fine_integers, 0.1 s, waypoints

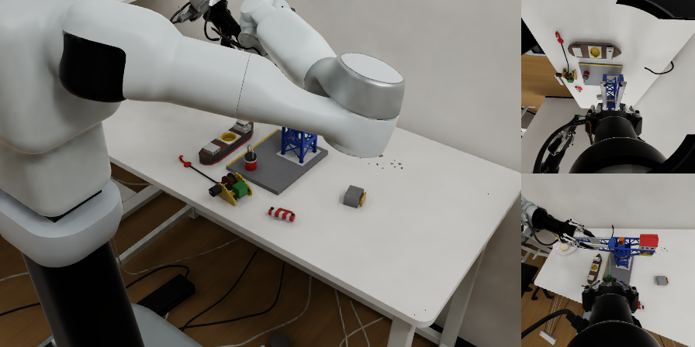R 480 -108 231, 39 32 -86, 23 -94 -25, 12. L 611 1 218, 4 -75 -66, 100 5 1, 49. Camera -436 -816 919, 62 49 -61, 62 -79 0
48045,-10847,23055,-27644,-2421,-6178,1247,61109,109,21796,16649,17451,-7515,4896

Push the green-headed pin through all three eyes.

49047,-9847,22439,-28113,-434,-5386,0,61061,207,21704,16661,17458,-7541,474
